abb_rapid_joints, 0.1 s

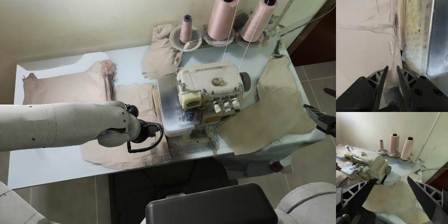R joints -131 -64 168 -130 16 47 81, 259 -401 282, 76 30 -57, 38 -92 3, 82. L joints 159 51 -125 -124 -163 4 29, 286 72 58, 4 -30 -95, 0 -95 30, 27. Camera 116 32 801, 31 -5 -95, -16 -99 0
T_ROB_R: MoveAbsJ [-130.6,-63.6,167.6,-129.9,15.7,47.4,81.2], vmax, fine, tool0;
T_ROB_R: g_MoveTo 82.2;
T_ROB_L: MoveAbsJ [159.2,51.5,-125.3,-124.0,-163.0,4.4,28.5], vmax, fine, tool0;
T_ROB_L: g_MoveTo 26.8;

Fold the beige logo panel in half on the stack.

T_ROB_L: MoveAbsJ [150.1,45.0,-124.1,-127.7,-165.1,10.2,31.0], vmax, fine, tool0;
T_ROB_L: g_MoveTo 50.2;
